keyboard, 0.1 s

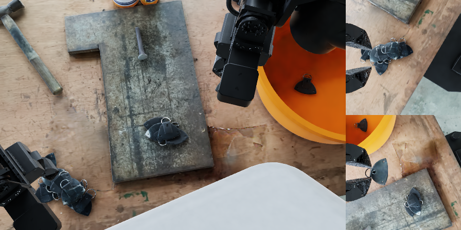R 112 655 288, 0 100 -1, -97 0 26, 19. L -255 726 95, -1 100 0, -77 -1 -64, 32. Camera 839, 0 95 31, 100 0 0

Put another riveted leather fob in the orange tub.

R> d26 r4 w14 x19
